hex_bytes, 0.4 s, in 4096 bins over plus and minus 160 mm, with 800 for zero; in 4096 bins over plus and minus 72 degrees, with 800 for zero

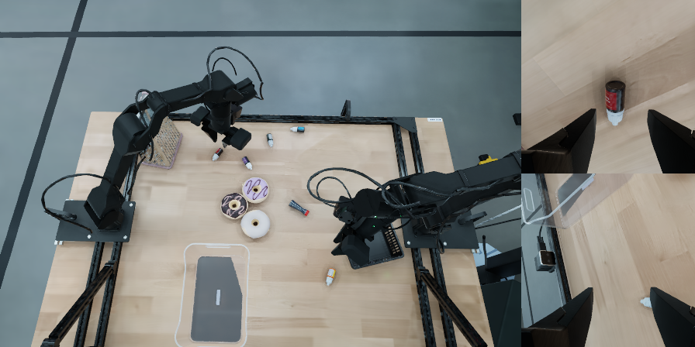R 188 849 189, -57 75 -33, 30 56 77, 40. L -122 974 543, -10 98 -15, 84 0 -54, 34. Camera 1034, 0 91 41, 100 0 0

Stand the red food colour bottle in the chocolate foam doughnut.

8008008008008008007F07E37DF95F8037EE802923
